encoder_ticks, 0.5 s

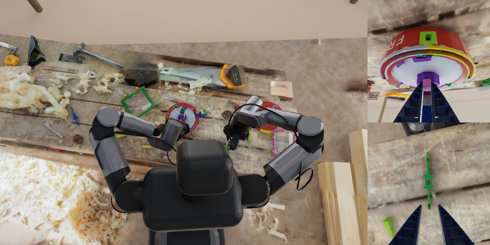R joints -91 -79 103 -114 74 -63 -21, 266 -237 60, -24 9 -97, 36 93 0, 28. L joints -94 46 -97 -127 -137 -66 -6, 370 24 79, 46 -18 -87, 38 93 1, 12. Camera -14 33 1271, 30 -2 -95, -5 -100 1
1008,1152,3219,756,2893,1333,1807,28,983,2576,948,603,491,1292,1981,12

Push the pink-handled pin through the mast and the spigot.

1008,1152,3219,756,2893,1333,1807,27,981,2578,947,592,489,1285,1978,0
